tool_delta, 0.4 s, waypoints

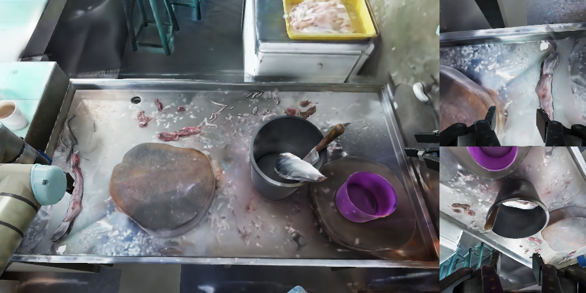R 406 487 262, -45 77 45, -70 0 -71, 43. L -466 757 260, 6 100 -7, -99 7 9, 53. Camera 1015, 0 88 47, 100 0 0

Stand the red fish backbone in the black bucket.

R500500500500500500501 L534596637492492512499
